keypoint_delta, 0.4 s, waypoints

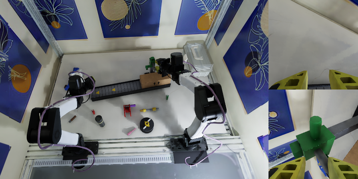R 118 760 658, -53 47 71, 11 87 -49, 27. L -308 807 583, 12 47 87, 87 -47 13, 25. Camera 941, -3 85 53, 100 3 0

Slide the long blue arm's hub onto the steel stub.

R500500500 L349516497487552473484513488
